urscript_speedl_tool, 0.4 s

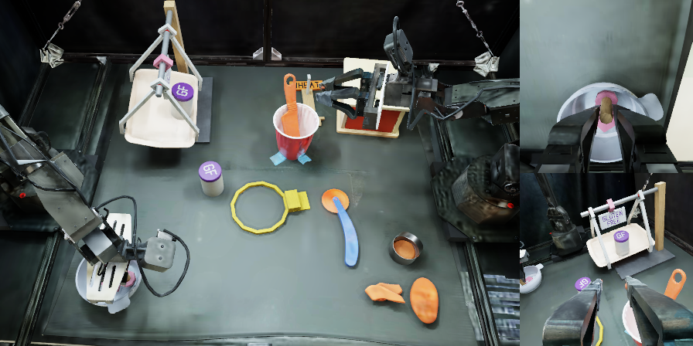R 116 552 513, -95 14 28, 30 20 93, 22. L -255 755 241, 0 100 -1, -3 -1 -100, 13. Camera 812, 0 85 52, 100 0 0

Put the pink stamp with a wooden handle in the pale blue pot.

speedl(in_tool([0.000, 0.000, 0.000, 0.00, 0.00, 0.00]), a=5) # right
rq_move(163) # right
speedl(in_tool([0.001, 0.000, 0.018, 0.00, 0.00, 0.00]), a=5) # left
rq_move(255) # left
